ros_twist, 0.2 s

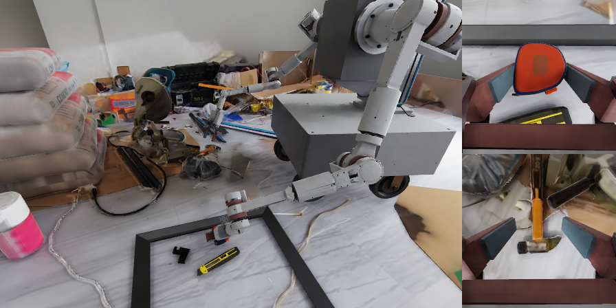R 609 -358 90, 35 34 -87, 69 -72 0, 71. L 546 382 38, 15 -60 -79, -97 -24 0, 66. Camera 551 992 733, -6 -87 -49, -100 6 0

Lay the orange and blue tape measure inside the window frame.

right_twist: {linear: {x: 0.000, y: 0.000, z: 0.000}, angular: {x: 0.00, y: 0.00, z: 0.00}}
right_gripper: {position: 0.070}
left_twist: {linear: {x: -0.004, y: -0.001, z: -0.049}, angular: {x: 0.01, y: 0.01, z: 0.00}}
left_gripper: {position: 0.025}
